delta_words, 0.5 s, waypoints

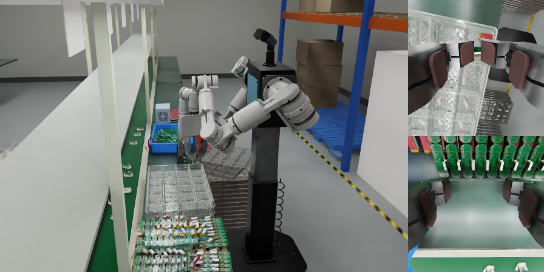R -160 938 2116, -9 100 -1, 7 -1 -100, 101. L -46 796 1820, 0 99 17, 96 -5 27, 15. Camera 955, 0 34 94, 100 0 0

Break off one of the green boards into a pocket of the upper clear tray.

R right 0 L left 3 down 46 near 2 tipaway 0 open 1
